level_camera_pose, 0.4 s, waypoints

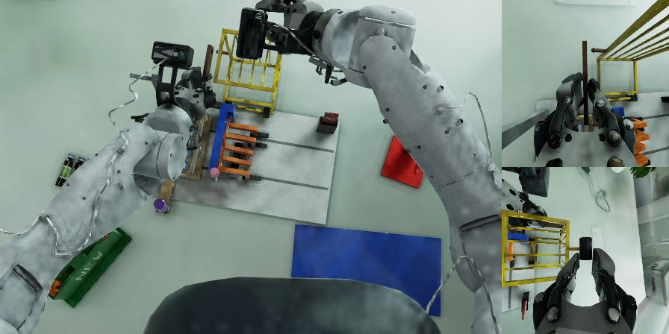R 23 771 444, -62 58 52, 14 -57 81, 21. L -93 953 410, 29 56 77, 96 -20 -21, 7. Camera 1028, 0 97 24, 100 0 0
R506693361438558552514443581021 L477738353529556577596480479007

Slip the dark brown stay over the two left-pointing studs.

R506693361438558552514443581007 L477738353529556578596479479000
